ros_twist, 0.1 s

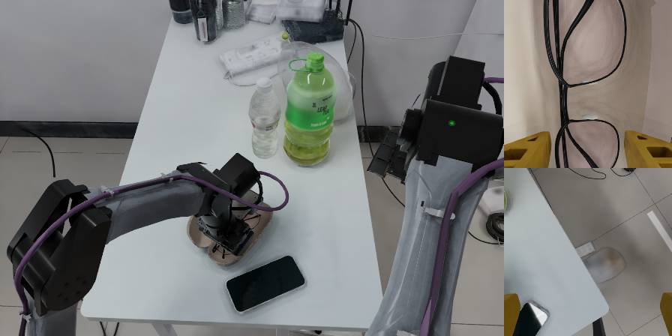R 275 -344 308, 43 -26 -86, -51 -86 0, 93. L 319 -30 32, 16 -11 -98, -57 -82 0, 45. Camera -109 -119 806, 63 5 -78, 5 -100 -3

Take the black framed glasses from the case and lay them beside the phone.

right_twist: {linear: {x: 0.000, y: 0.000, z: 0.000}, angular: {x: 0.00, y: 0.00, z: 0.00}}
right_gripper: {position: 0.093}
left_twist: {linear: {x: -0.005, y: -0.004, z: -0.002}, angular: {x: 0.00, y: 0.04, z: 0.00}}
left_gripper: {position: 0.038}
